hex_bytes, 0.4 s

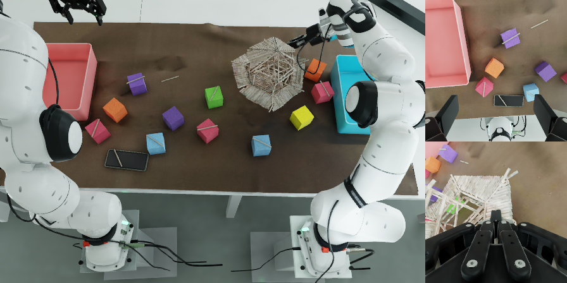R 288 1049 862, -81 59 0, 40 55 73, 3. L -384 765 723, 1 100 -4, 100 -2 -8, 88. Camera 1197, 1 92 39, 100 -1 0

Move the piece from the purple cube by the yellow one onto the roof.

8088047FE800800800FF1800800800800800800000
